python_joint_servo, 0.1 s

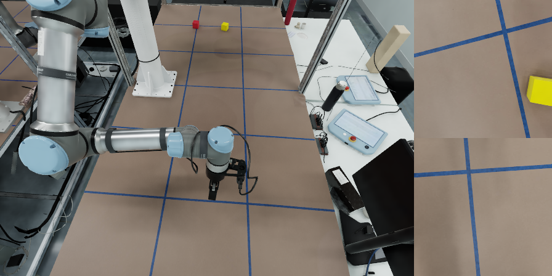R joints 87 -98 102 -95 129 8, 430 -814 203, -5 -10 -99, -9 -99 10, 88. L joints -86 -86 -97 -88 -126 9, 455 844 203, -6 17 -98, -23 -96 -15, 88. Camera 431 -1132 1012, -4 57 -82, 100 7 -1
right.servo_j([1.516, -1.705, 1.784, -1.657, 2.247, 0.133])
right.gripper.move(0.088)
left.servo_j([-1.493, -1.503, -1.693, -1.530, -2.206, 0.160])
left.gripper.move(0.088)

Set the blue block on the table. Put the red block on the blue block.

right.servo_j([1.312, -1.776, 1.868, -1.480, 2.256, 0.479])
left.servo_j([-1.388, -1.271, -1.797, -1.769, -2.246, 0.017])
